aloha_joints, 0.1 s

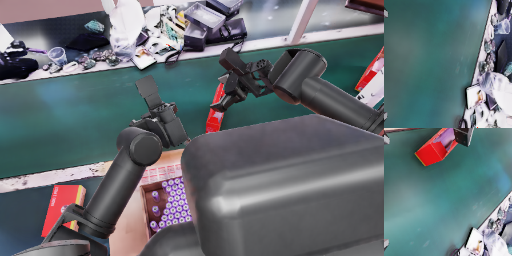R joints -42 -38 50 -92 -29 42 34, 527 -85 131, 31 64 -71, 90 -44 0, 106. L joints -18 19 -35 -107 70 32 81, 488 126 130, 66 25 -71, 37 -93 0, 106. Camera 16 78 852, 48 -9 -87, -18 -98 0
[-0.316, 0.336, -0.617, -1.865, 1.225, 0.555, 1.418, 1.00, -0.732, -0.661, 0.874, -1.610, -0.501, 0.730, 0.588, 1.00]

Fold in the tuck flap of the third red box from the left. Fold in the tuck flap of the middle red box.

[-0.286, 0.341, -0.627, -1.895, 1.214, 0.543, 1.429, 1.00, -0.708, -0.697, 0.864, -1.631, -0.511, 0.714, 0.593, 1.00]
